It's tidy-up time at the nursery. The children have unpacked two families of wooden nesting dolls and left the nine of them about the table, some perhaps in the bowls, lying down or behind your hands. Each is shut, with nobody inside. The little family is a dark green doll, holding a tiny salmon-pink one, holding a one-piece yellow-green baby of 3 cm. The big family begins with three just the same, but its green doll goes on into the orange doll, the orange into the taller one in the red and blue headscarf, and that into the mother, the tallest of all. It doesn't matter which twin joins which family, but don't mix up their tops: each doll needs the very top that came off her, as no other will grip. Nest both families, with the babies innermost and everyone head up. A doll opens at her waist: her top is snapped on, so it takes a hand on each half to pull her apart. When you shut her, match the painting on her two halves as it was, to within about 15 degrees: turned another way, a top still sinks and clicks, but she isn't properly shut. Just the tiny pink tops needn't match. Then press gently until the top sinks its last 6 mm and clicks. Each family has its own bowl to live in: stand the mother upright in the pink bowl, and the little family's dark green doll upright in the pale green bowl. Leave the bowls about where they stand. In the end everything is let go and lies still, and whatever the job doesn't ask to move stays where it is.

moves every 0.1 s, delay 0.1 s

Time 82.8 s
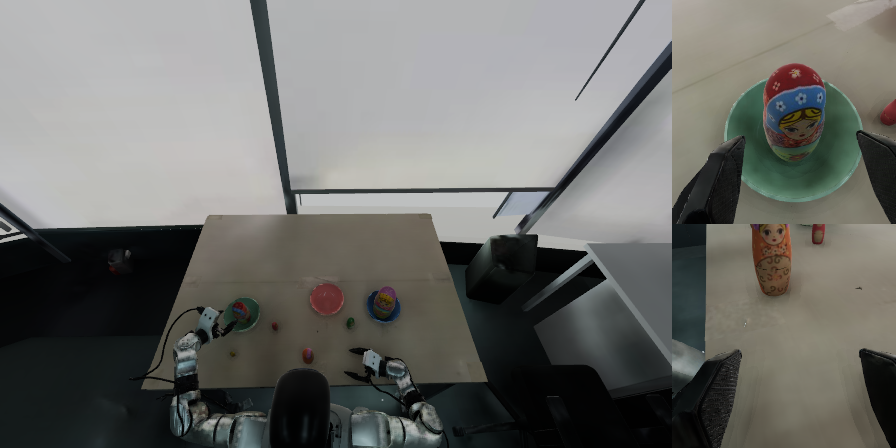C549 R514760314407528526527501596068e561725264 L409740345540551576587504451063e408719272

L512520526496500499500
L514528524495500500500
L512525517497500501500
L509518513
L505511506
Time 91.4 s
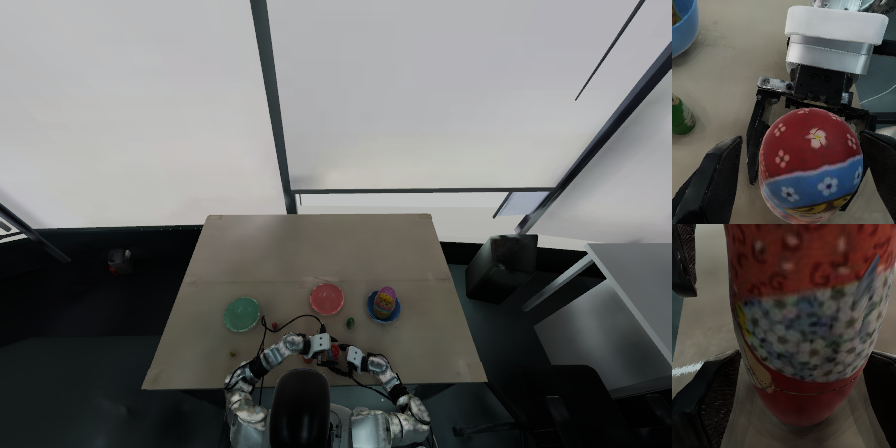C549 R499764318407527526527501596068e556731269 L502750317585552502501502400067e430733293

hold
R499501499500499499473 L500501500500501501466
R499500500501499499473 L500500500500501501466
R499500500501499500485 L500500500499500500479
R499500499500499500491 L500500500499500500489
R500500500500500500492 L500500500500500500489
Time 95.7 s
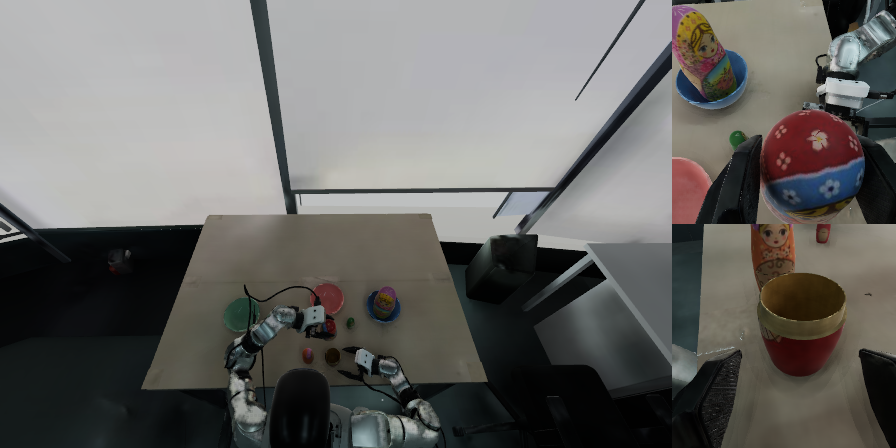C549 R509759314408532525526500597068e561725266 L498714327585552502499505400044e433712306

R468444488495500487495 L490472517496499500490
R452470496494500486494 L495489511497499501490
R445498503494500486500 L497497507
R458518505493501488500 L498502504
R478527502493502488500 L499501502
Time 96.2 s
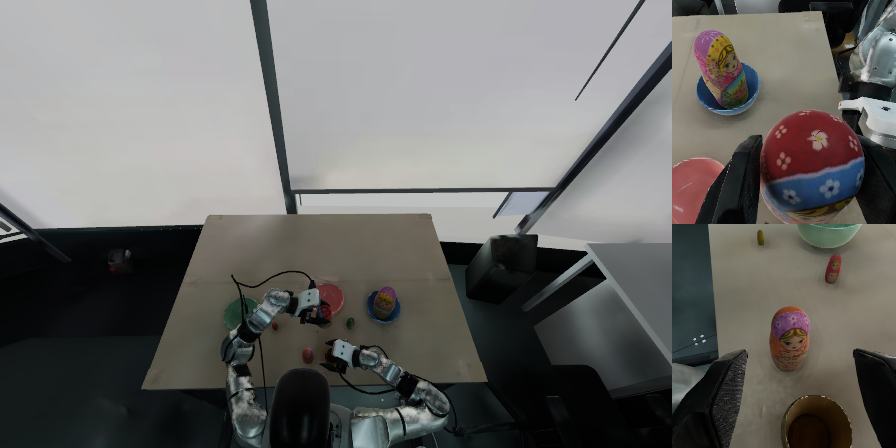C549 R491741315414546523524496597061e564713275 L495704331586552500499502400044e434701308

R494521501494503492500 L499501503
R499511502497502496500 L499501503
R503505502499502497500 L499501502
R501502502
R501501502
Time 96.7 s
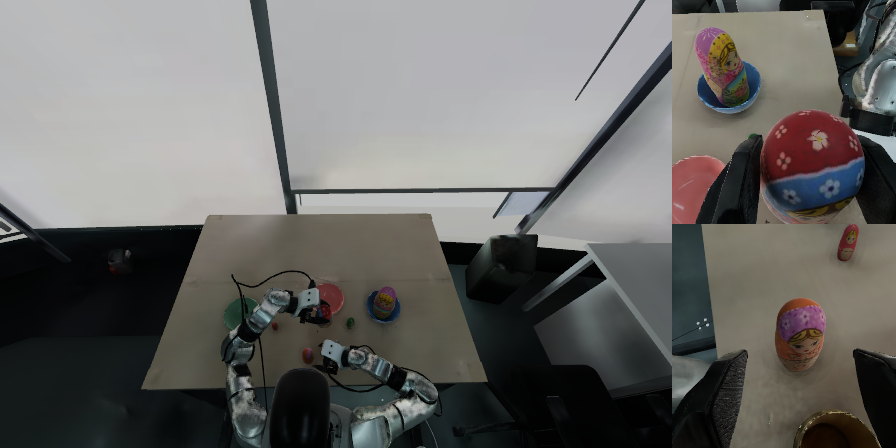C549 R487747315419555522526500597061e560718281 L495704332585552501500501400044e434701308

hold
hold
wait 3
R492506503
R484512506
R479517509
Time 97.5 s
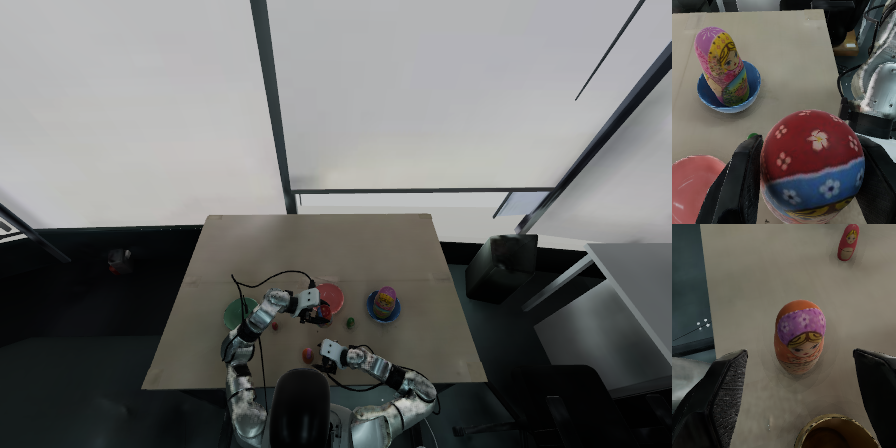C549 R485748315419554521526501597061e559719283 L495704332585552501500501400044e434701308

R480519510
R484516507
R490512506
R496507504
R499503503
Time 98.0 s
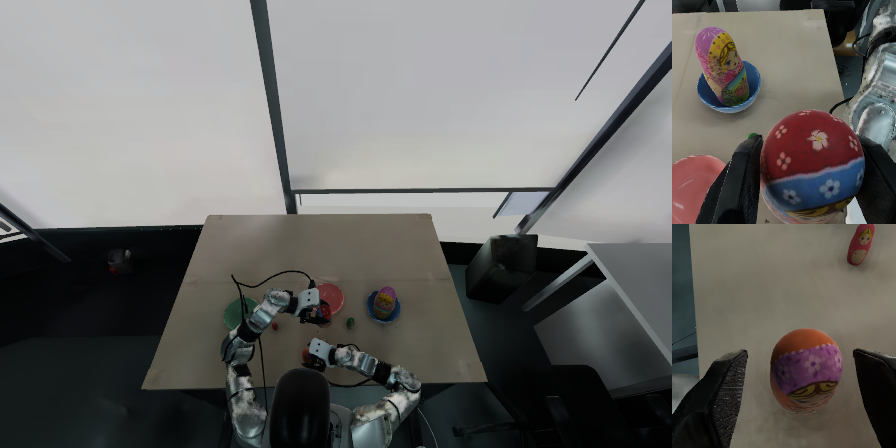C549 R477754318419555521526501597061e552725288 L495704332585552501500501400044e434701308

hold
hold
hold
hold
hold
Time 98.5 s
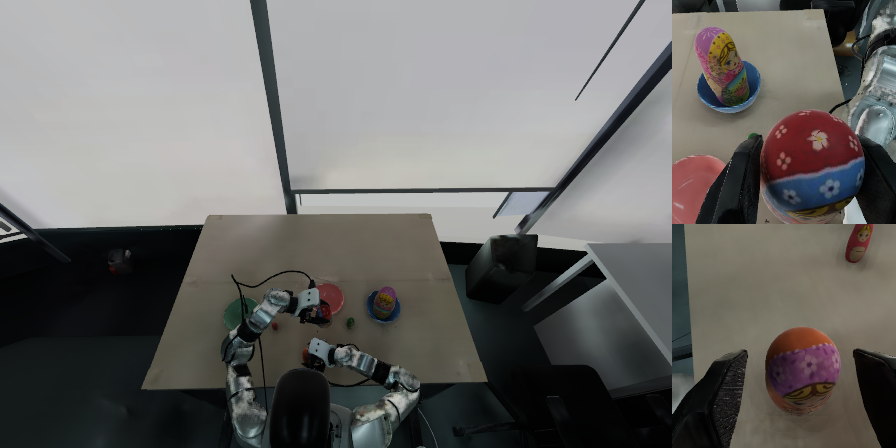C549 R477754318420555522526500597061e551726288 L495704332585552501500501400044e434701308

hold
hold
R500500499500499501464
R500500499500499501464
R500500500500500501478
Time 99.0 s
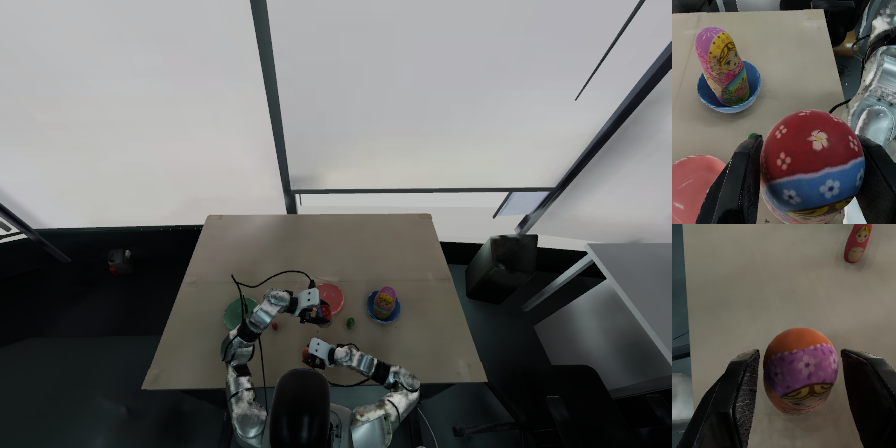C549 R477754318419555522526499597041e551726288 L495704332585552501500501400044e434701308

R501501500499500500489
R501501500500500500490
R501500500500500500490
R500496500
R500492500
R500486500
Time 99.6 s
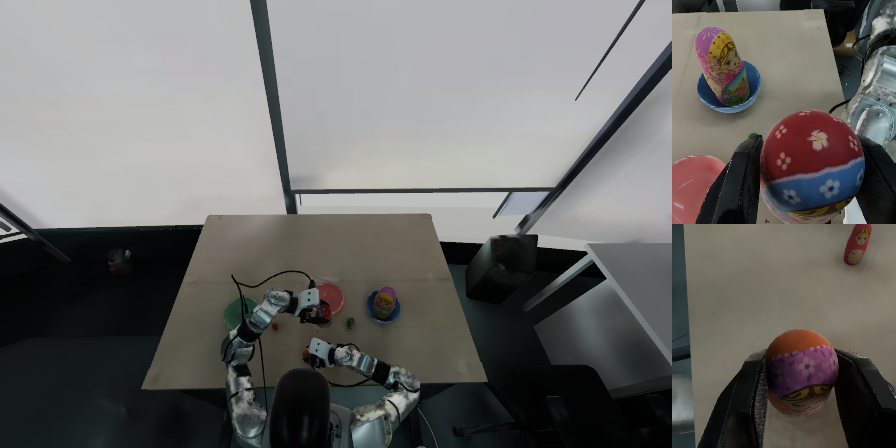C549 R477754318419555522526499597035e552725288 L495704332585552501500501400044e434701308

R500482500
R504481500
R509480500
R522469500
R532459499
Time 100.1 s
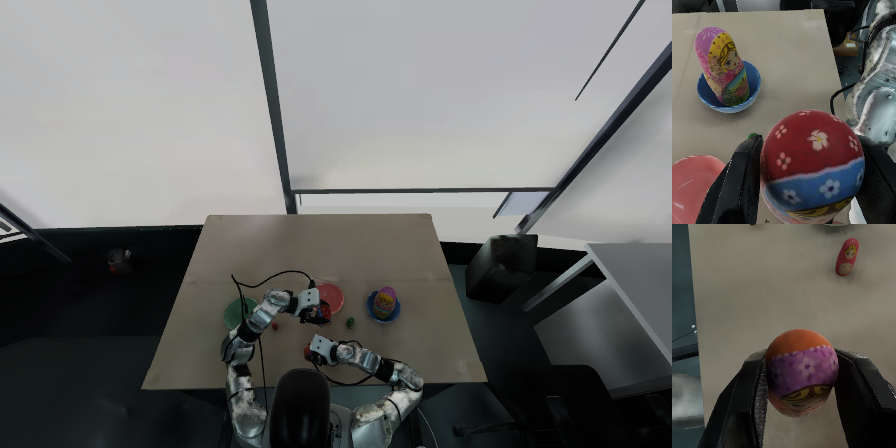C549 R480747319420555522526499596035e554721288 L495704332585552501500501400044e434701308

R541455498
R543456497499499502490
R533482498
R521505499501499503490
R510512502502499502490
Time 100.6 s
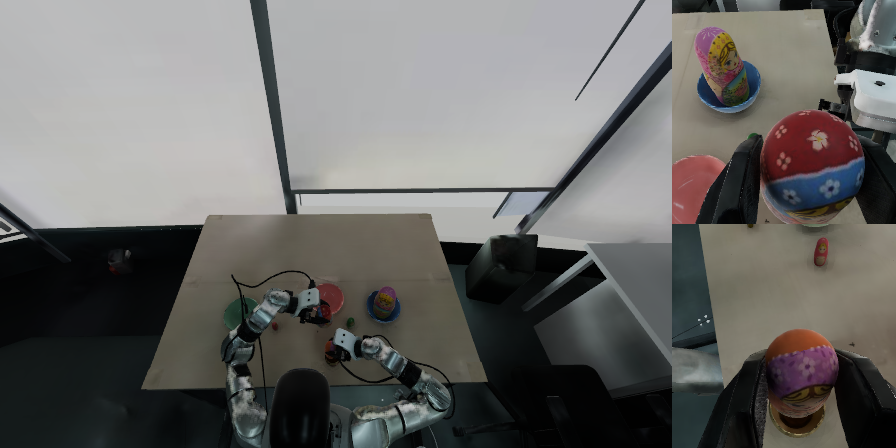C549 R497735317420556521527502596035e564707278 L495704332585552501500501400044e434701308

R507507506503500500490
R502502504
R502502502
hold
hold
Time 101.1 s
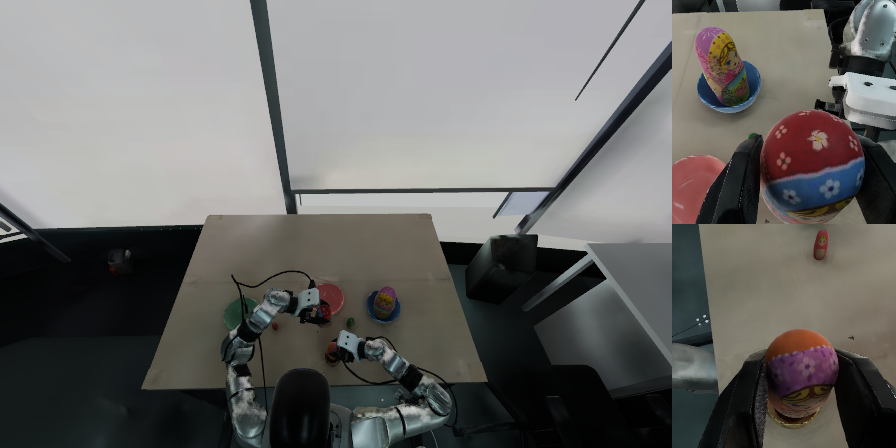C549 R499738318419555522526500597035e565709276 L495704332585552501500501400044e434701308

R501500502
R501500502
hold
hold
hold
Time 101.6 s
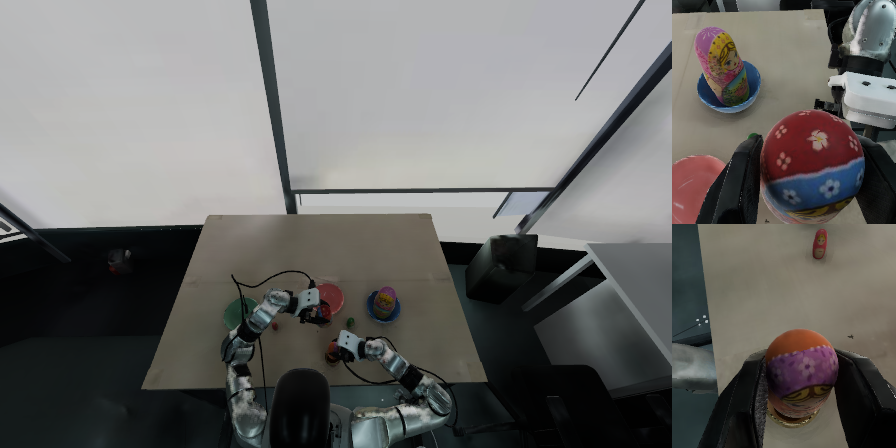C549 R499738318419555522526500596035e565709276 L495704332585552501500501400044e434701308

R500501500
R500503500
R500508500
R500513500
R501516500
R501517500
R501518499
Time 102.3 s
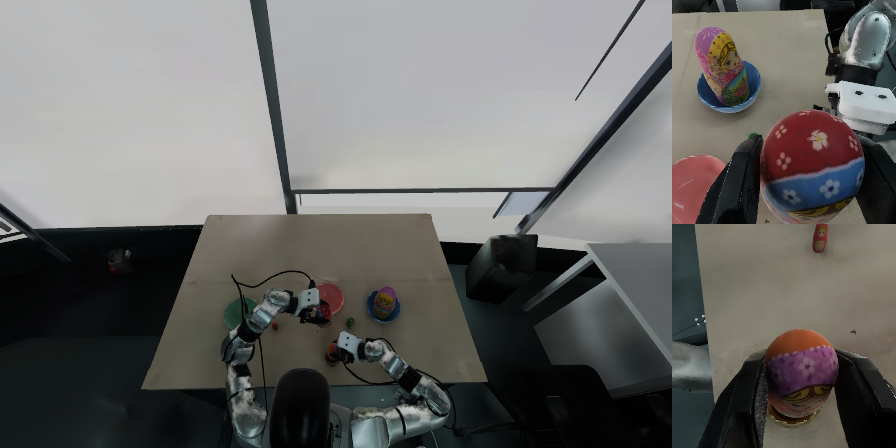C549 R500742319419555522527500596035e564712275 L495704332585552501500501400044e434701308

R500520499
R500521499
R500521499
R500514499
R500507499
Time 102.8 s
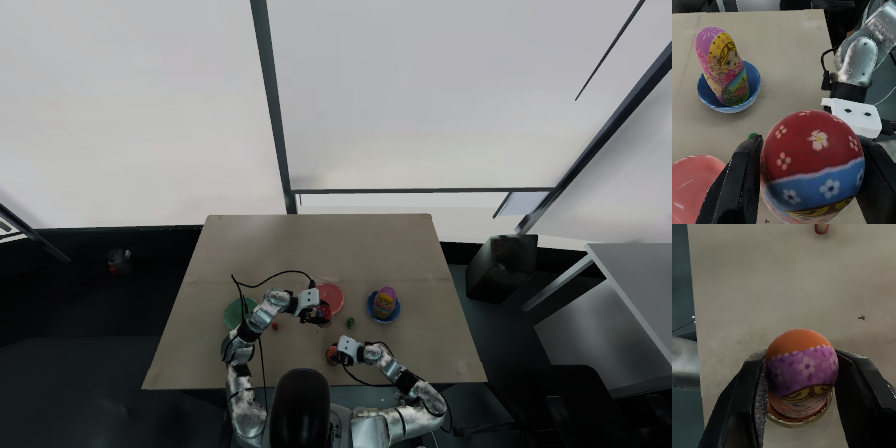C549 R500751319419555522527500596035e563716274 L495704332585552501500501400044e434701308

R500501499
R499500498
R499500498500500500526
R499500498500500500526
R499500498500499500517
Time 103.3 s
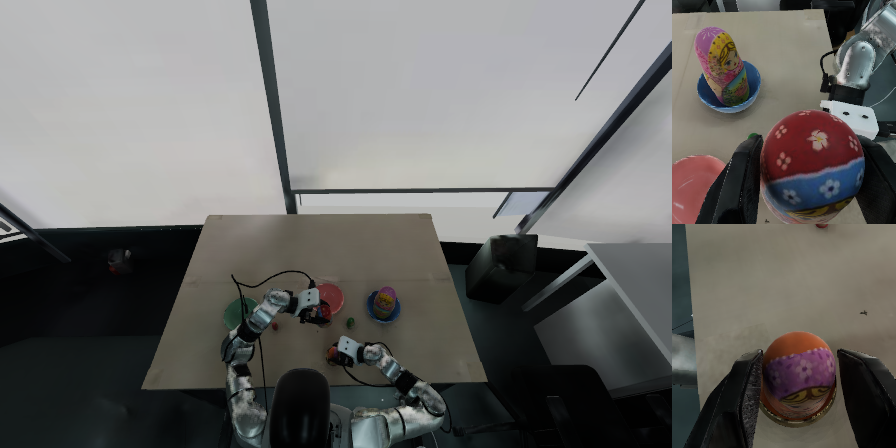C549 R500752319420555522527500596043e563717274 L495704332585552501500501400044e434701308

hold
R503500499
R506499499
R511499498 L503512494
R515497498 L506524488
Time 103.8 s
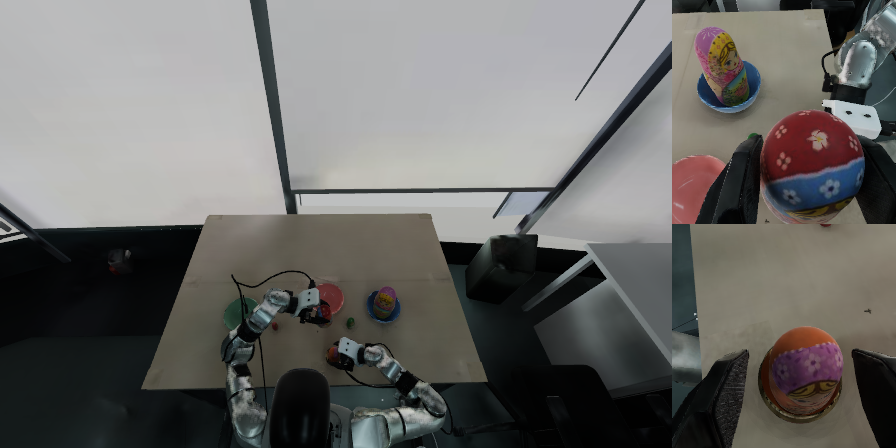C549 R501752318419555521526501597059e564716273 L495705332585552501500502400044e434703307

R529494495502501506506 L511542477
R540490492504501512506 L515552470
R536488494505500513506 L516553469
R526485500507500511500 L515549471
R514489502505500506500 L512535478
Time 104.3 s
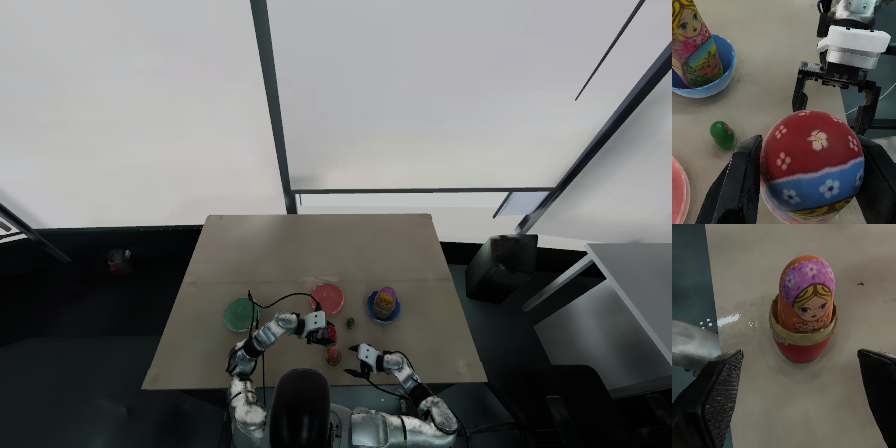C549 R514751313414546523527502596067e566712264 L499726322585553501501500400044e433719304

R508494502503500503500 L509526484
R503497502 L506512492
R502499502 L503507495
R501499502 L502503497
L501503497
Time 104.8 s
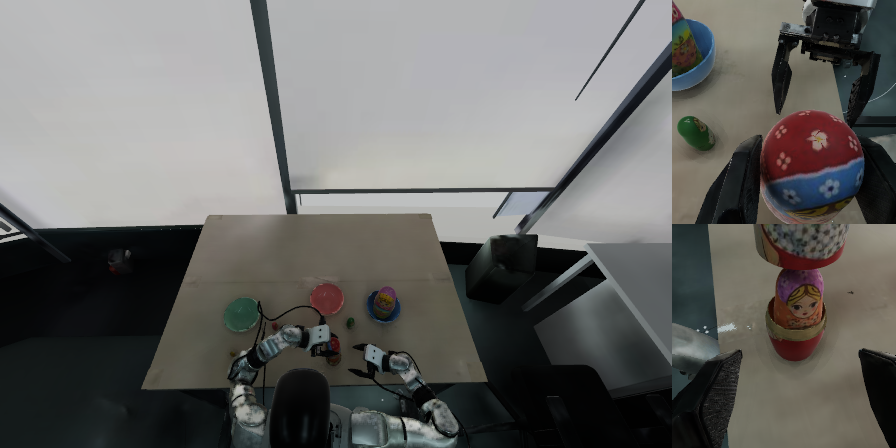C549 R516749313413542524526499597067e566711262 L502734317585553501501502400044e433726300

L501502497
L501503497
L501502498
hold
hold
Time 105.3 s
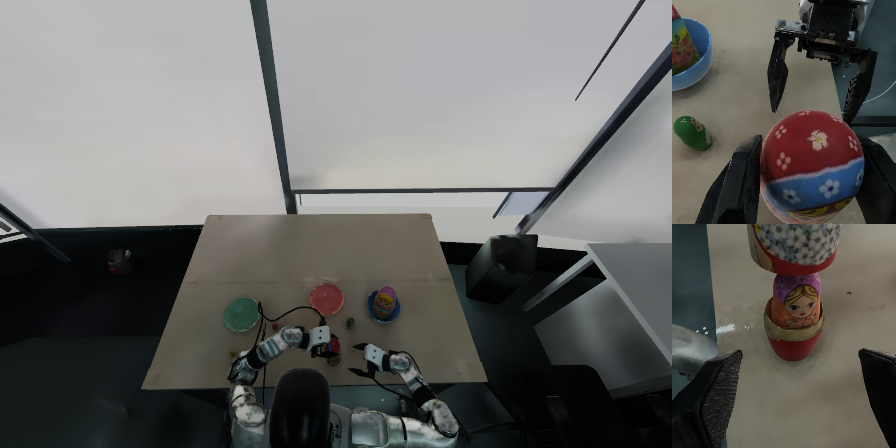C549 R517749314413542524526500596067e566711262 L502734317585553501500501400044e433727300

hold
L501502501500501499490
L502503502500502499490
L502513502
L500523503500502501490
L496526502500501493490
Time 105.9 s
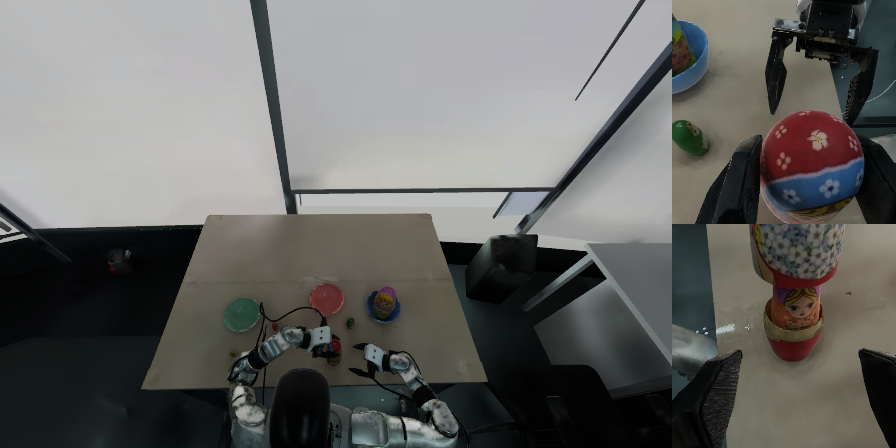C549 R517749314413542524526500596067e566711262 L503737317586552499498501400044e432728298

L493524502500500485490
L493516502501500484490
L495507503503501487490
L497501503503501493490
L498500501501500497490
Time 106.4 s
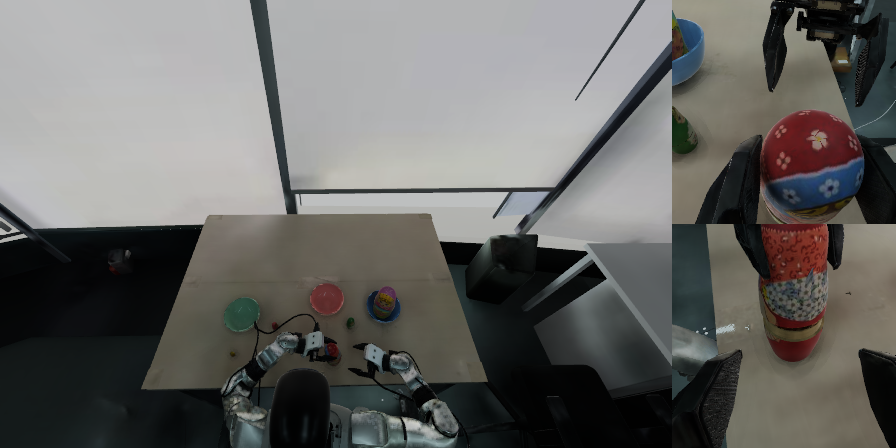C549 R517749314412542524526500596067e566711262 L501747317593537499498501400044e428735288

L499498501
hold
hold
hold
hold
hold
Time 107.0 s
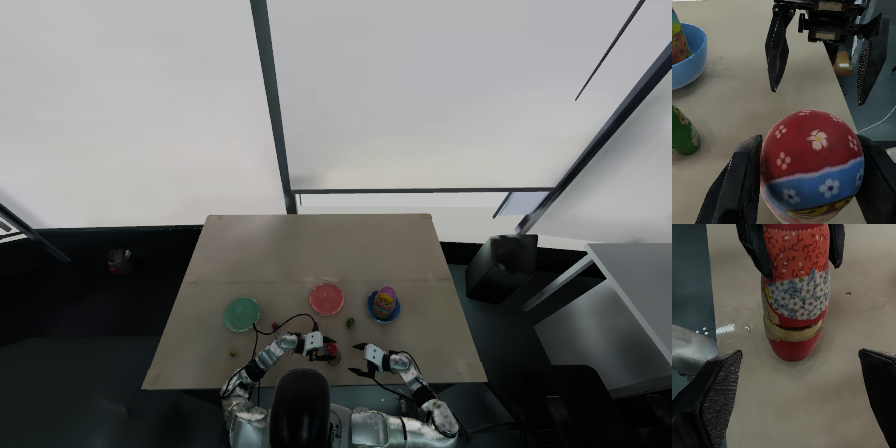C549 R517749314412542524526500596067e566711262 L501747317594535499498502400044e428736288

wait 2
L500500499
L500501498
L502501498
L503501499
L504502499500500503490
L505503499500501505490
L505503499500501506490
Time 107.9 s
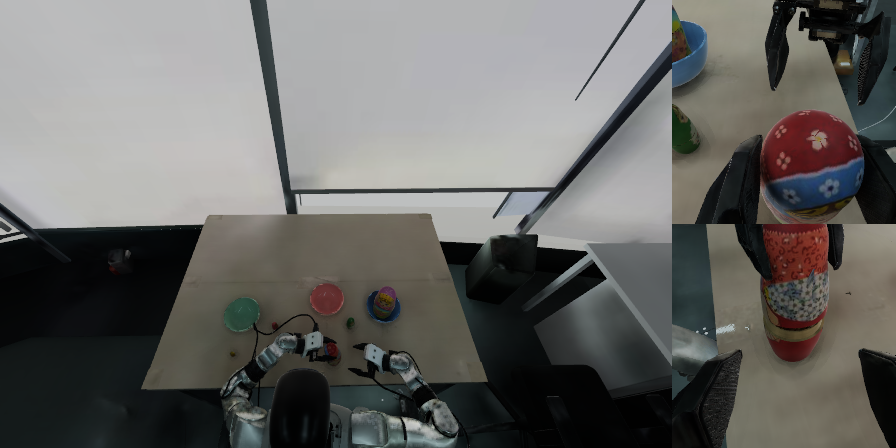C549 R517749314412542524526500596067e566711262 L501747317593537499499501400044e428736288

L504504499500501506490
L504504499500500507490
L504504499500500509490
L504504499500501510490
L504505498499501510490
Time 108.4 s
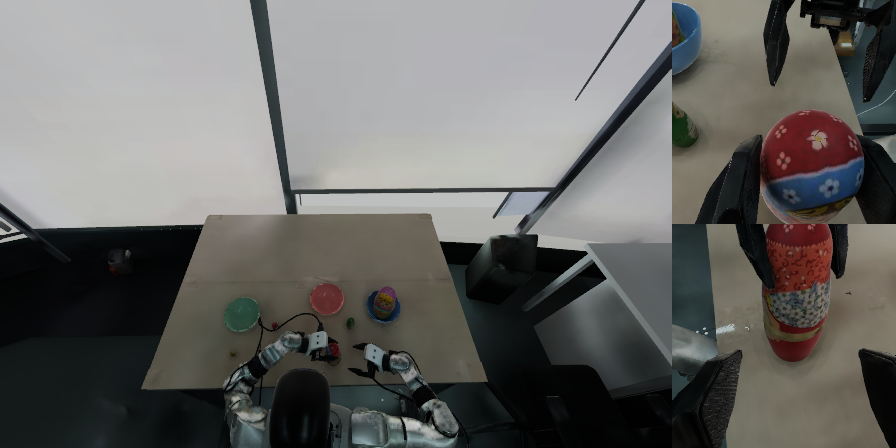C549 R517749314412542524526500596067e566711262 L502748317588547499498502400044e430734292

L503506498499500507490
L502508498499500504490
L502509499499500503490
L501511500
L500509501
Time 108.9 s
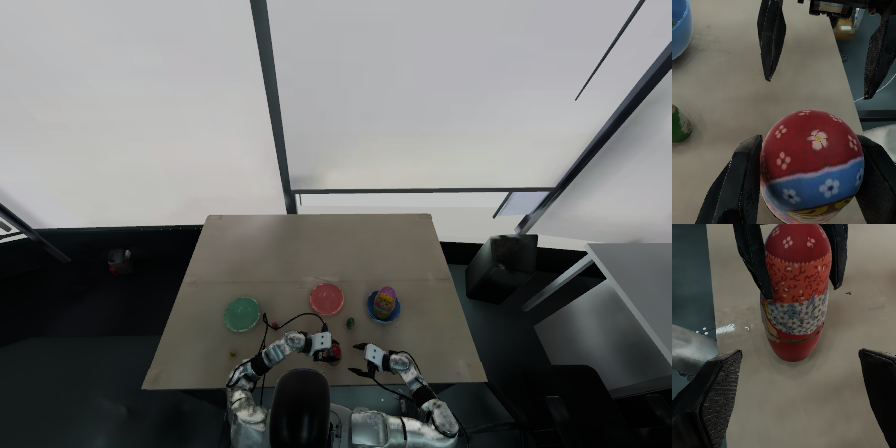C549 R517749314412542524526500596067e566711262 L503749317585553498498500400044e432732294

L500505501
L500505501
L500505501
L500505501
L499505500
L499505500
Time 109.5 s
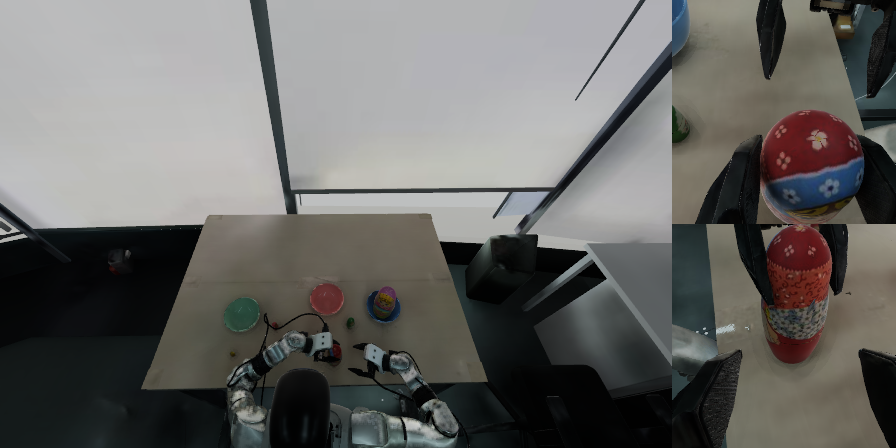C549 R517749314412542524526500596067e566711262 L503750317585553498497501400044e432732294

L499505500
L499505500
L499504500
L499504500
L499504500
L498504500
L498504500
L498504500
L498501500499500500490
L498499500500500499490
L498495500
L497492500501499499490
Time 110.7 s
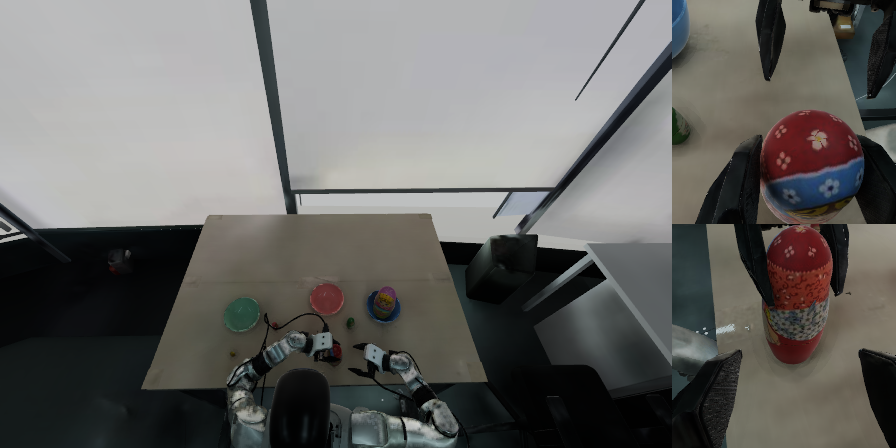C549 R517749314412542524526500596067e566711262 L504750317585553498497501400044e432732294

L498486500
L499481500
L502481500501501497490
L502486500502501497490
L502490500502501497490
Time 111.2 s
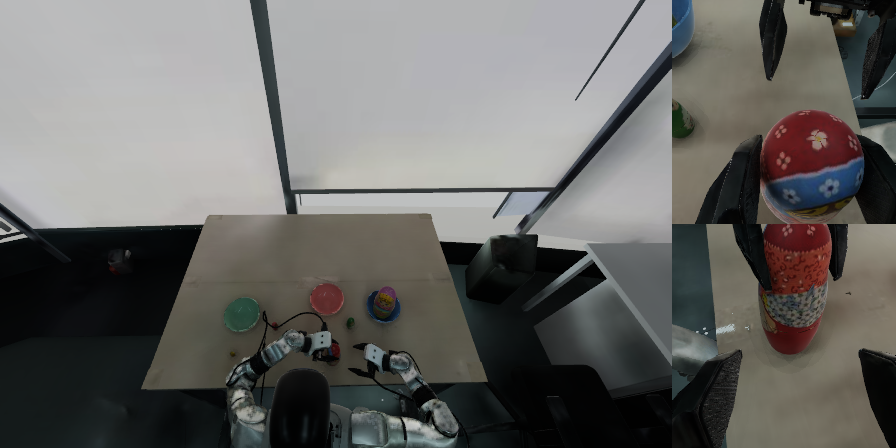C549 R517749314412542524526500596067e566711262 L502747317584554499498500400044e432731295

L503490500502501497490
L502491501502501497490
L502491500502501497490
L503492500502501497490
L502494500
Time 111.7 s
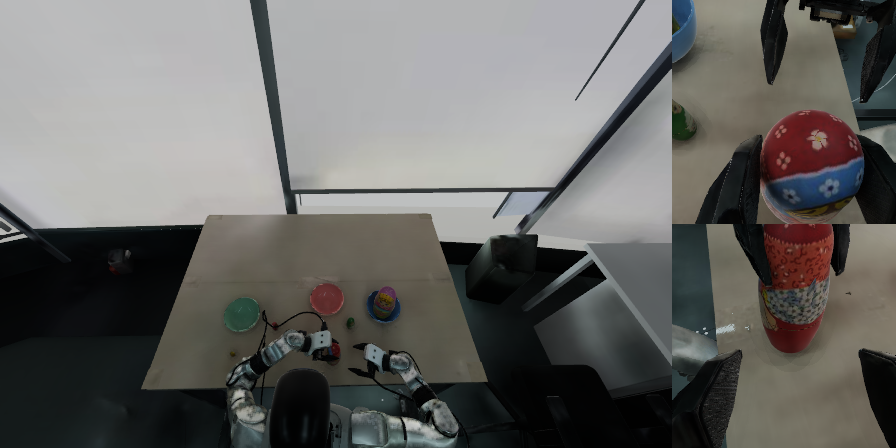C549 R517749314412542524526500596067e566711262 L502746317585553499498501400044e432731295

L501497500
hold
hold
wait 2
R509495509500506501500 L500507500
R518491518501511502500 L500514500
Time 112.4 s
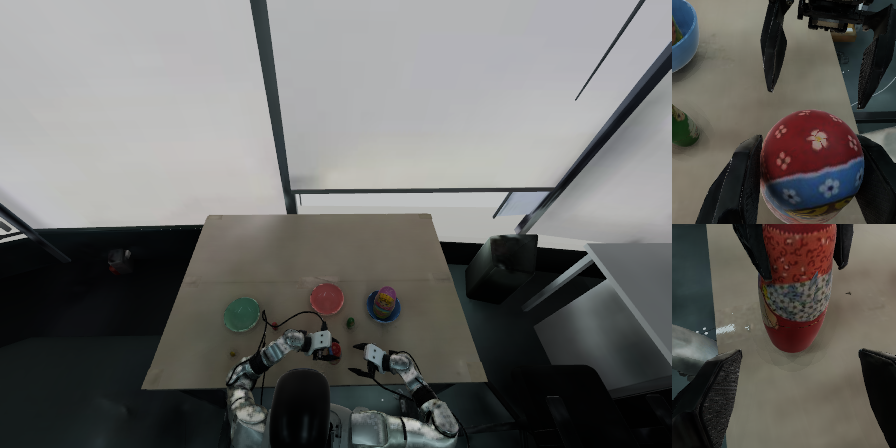C549 R517749314413542525527500596067e566711262 L503745317585552499498502400044e431731295

R533485531502519503505 L500517500
R542480540503524504505 L499517501
R548477545504527505506 L499511500
R549476547504527505500 L499507500
R550477547503528505505 L499505499
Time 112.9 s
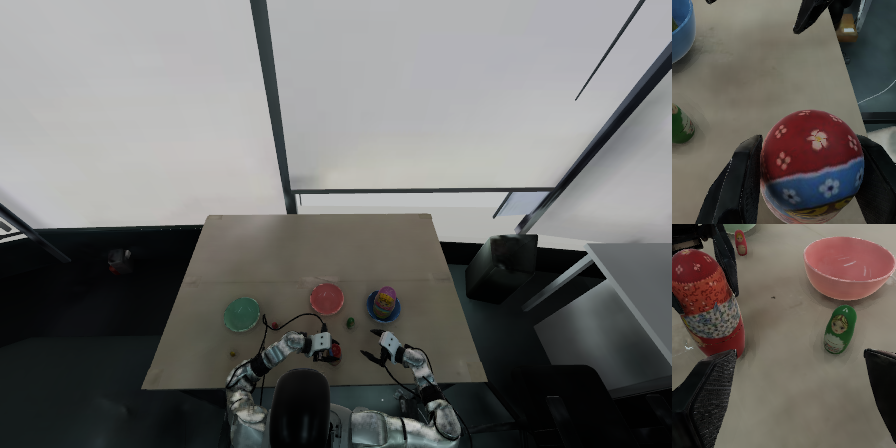C549 R529744325420537547550499586073e567709262 L503749317586551499498502400044e431733293

R551477546503528505500 L499504499
R548479542503526505505 L499504499499500501525
R546481540503525505500 L499504499499500501525
R536486530502520503500 L499504499499500501516
R528490522501515502500 L499503500
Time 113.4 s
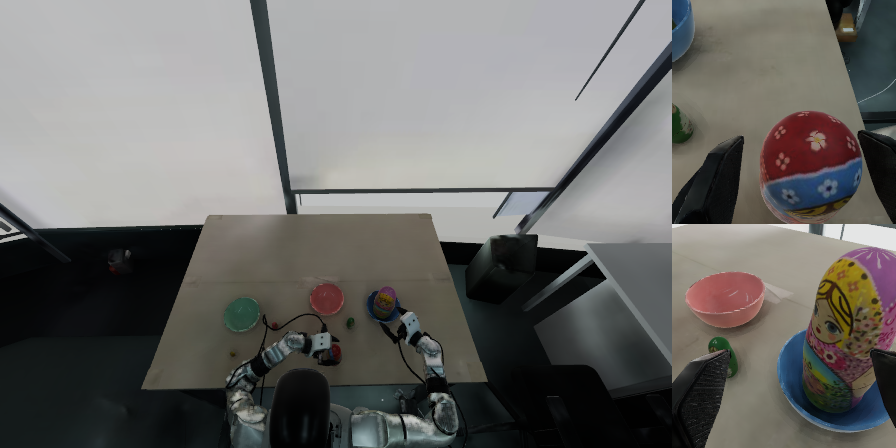C549 R550734345444528578581500558080e567710266 L503749317586551499498502400066e431733293

R516495511500508501500 L497500500
R509496505500504501500 L495498500
R504499501 L491494500
R502498501 L488490500
R502498501 L483487500
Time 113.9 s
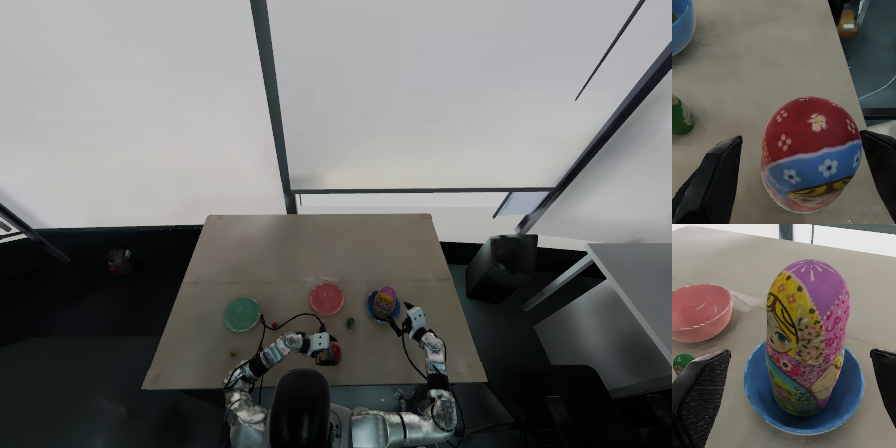C549 R555732349451527583586502550081e566710268 L501749317585553499498502400067e429732292

R502498501 L479484499
R502498501 L471494506501493495500
R502498501 L465504512502486490500
R501498501 L460515521505477485509
L458519529509472483509
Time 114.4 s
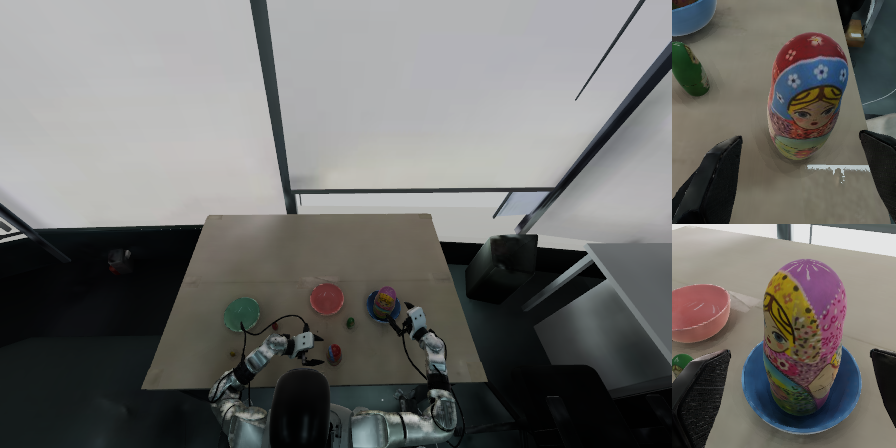C549 R556732349452527584587502550081e566710268 L489750318588547508509499400069e422733284

L458522532509471483509
L459521532510472484505
L468515524508479488505
L474512517506484492500
L486505509503492496500
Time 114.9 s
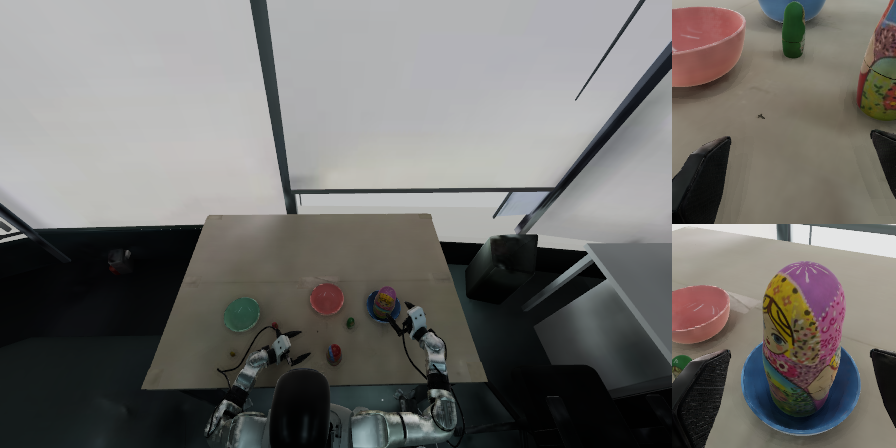C549 R556732349452527584587501549081e566710268 L475761327586527544545501411080e422740267

L493502504501496498500
L498500501
hold
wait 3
R499504510500500499500
R498508520501500498500
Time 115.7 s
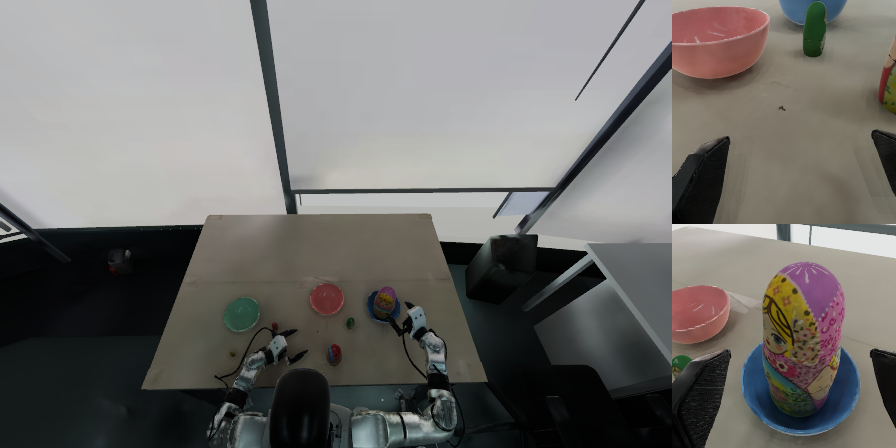C549 R556732350452526584587501549081e566711269 L471763330583523551552502414081e423741265

R493514525
R491520521497500498500
R491516515497500499500
R492513512497500499500
R492512510
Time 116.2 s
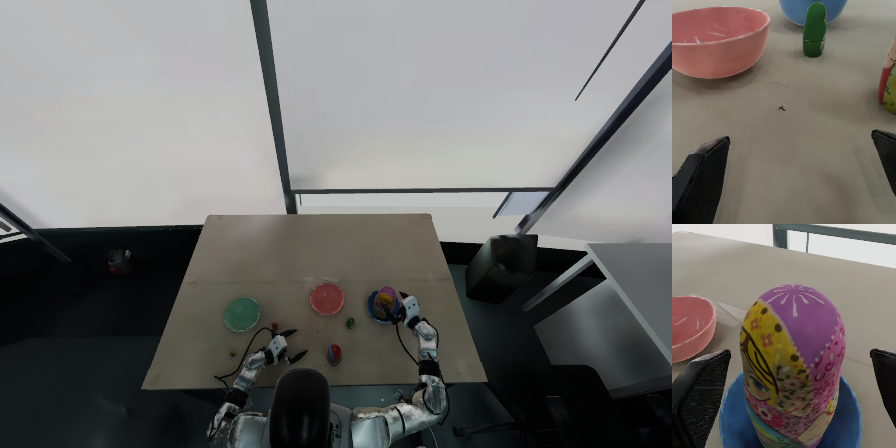C549 R553734359452525584587500549081e563715278 L471763330583522551552502414081e423741265

R491510511
R493509509
R493508508
R495507504
R494507504
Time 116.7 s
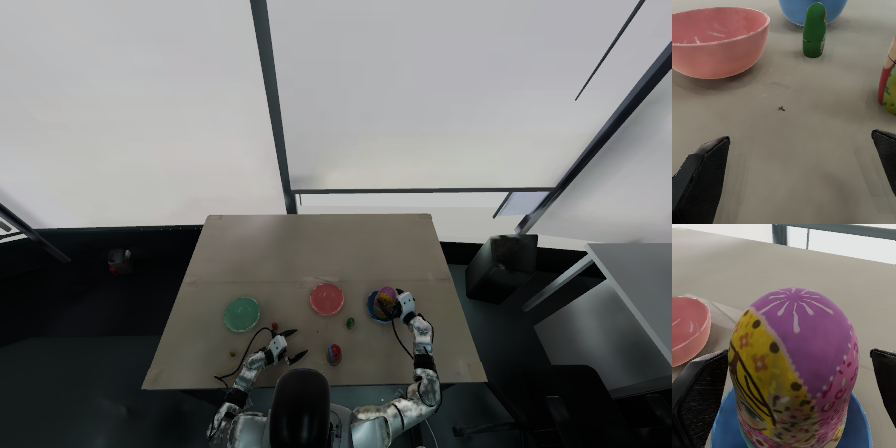C549 R551736364453526584587500549081e560716282 L471763330583522551552502414081e423741265

R493506505
R492505507
R492506506
R494506503
R495505501
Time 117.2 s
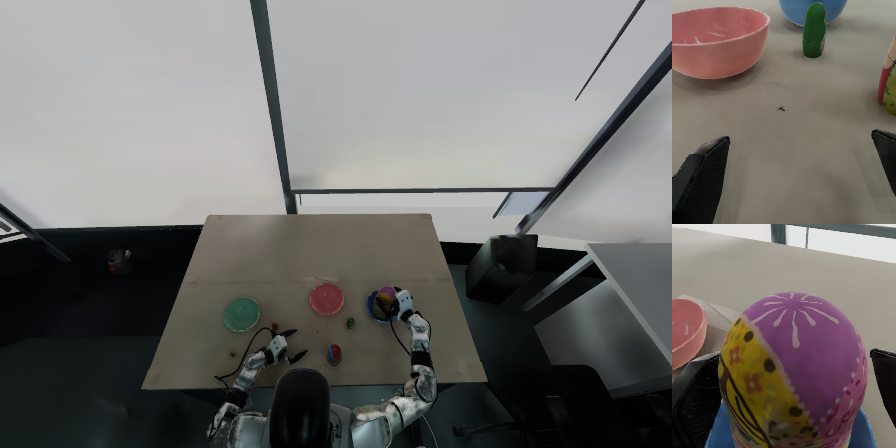C549 R550737366453526584587500548081e559717284 L471763330583522551552502414081e423741265

R495502500
R495502501
R494502500
R495502500
R496502500
R497501500
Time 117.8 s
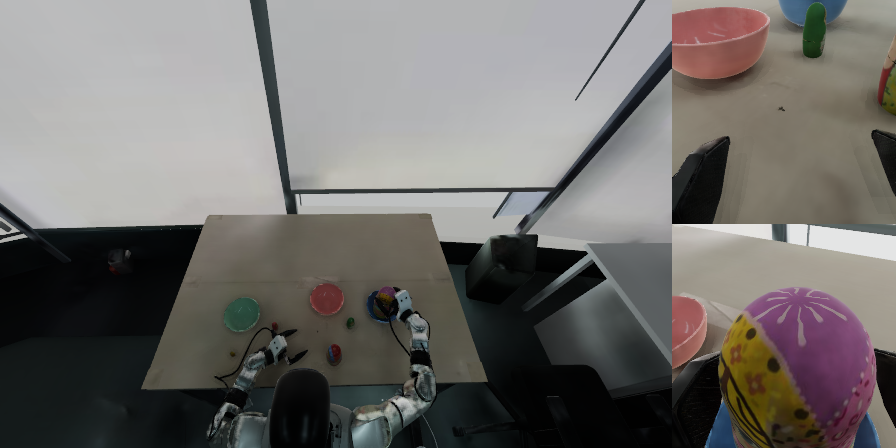C549 R549737366453527584587500549081e559717285 L471763330583522551552502414081e423741265

hold
hold
hold
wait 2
R500500500500500500473
R500500500500500500473
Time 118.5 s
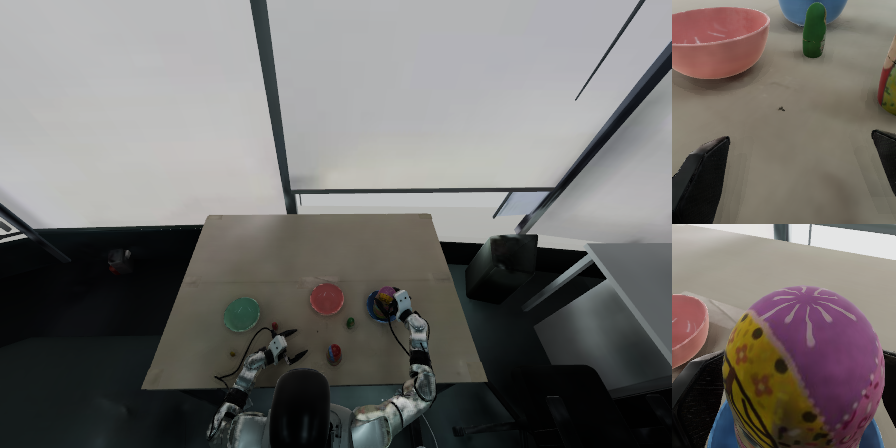C549 R548738366452527584587500550075e559717285 L471763330583522551552502414081e423741265

R500500500500500500484
R500500500500500500486
R500500500500500500487
R500500500500500500487
R500496500
R500491500
R501486500
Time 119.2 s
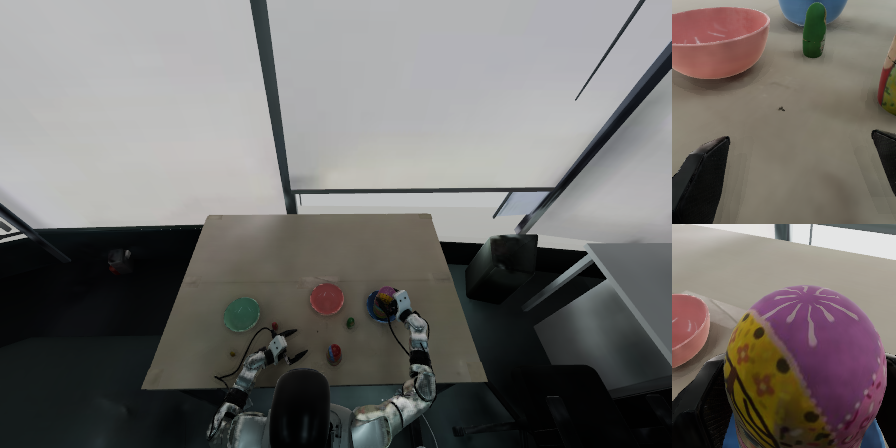C549 R548737366452527583587500550067e559717285 L471763330583522551552502414081e423741265

R502481501
R500473501501498501490
R498468499501495501490
R485457493501486501490
R472449487500477501490
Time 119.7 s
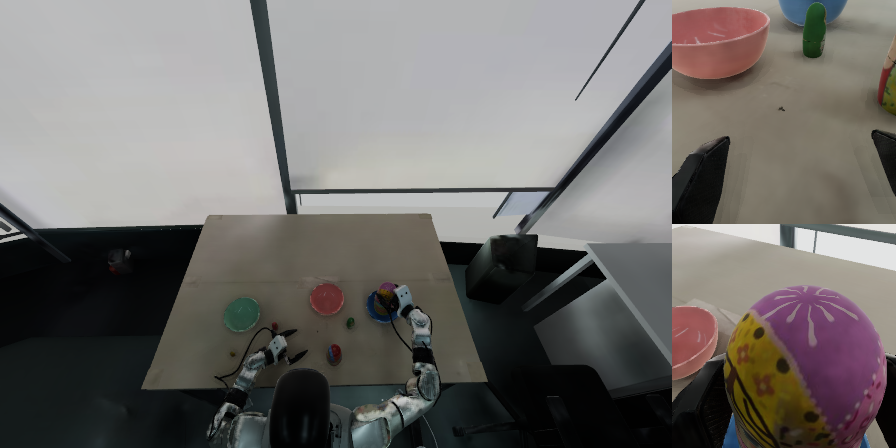C549 R547728366448528581584499554067e560713285 L471763330583522551552502414081e423741265

R454460479500475501490
R444480473498478501490
R435495468498479501490
R432494469500479501490
R433496469500479501490
